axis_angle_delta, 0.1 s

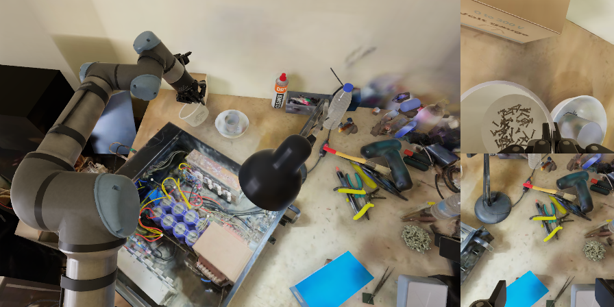R 373 -406 438, 48 1 -88, 2 -100 0, 88. L 899 155 126, 14 -43 -89, 27 -85 45, 5. Camera 227 -43 865, 52 7 -85, 13 -99 0

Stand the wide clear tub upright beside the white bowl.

left position: -0.9 -0.8 -1.4; rotation: 0.81 -0.39 -0.43 19.8; gripper: 0.0
